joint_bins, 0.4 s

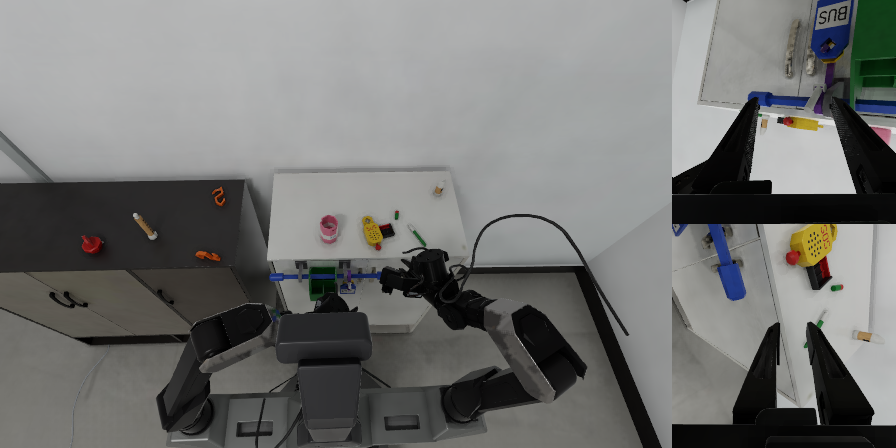R joints 26 86 -32 -16 -6 -62, 307 -204 93, 71 25 -66, 70 -21 68, 23. L joints -65 120 -48 -28 19 153, 238 -52 6, 55 -48 -68, 54 83 -15, 55. Camera -81 -7 958, 52 -3 -86, -4 -100 1

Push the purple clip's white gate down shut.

156 144 106 156 107 99 23 139 103 125 161 141 115 119
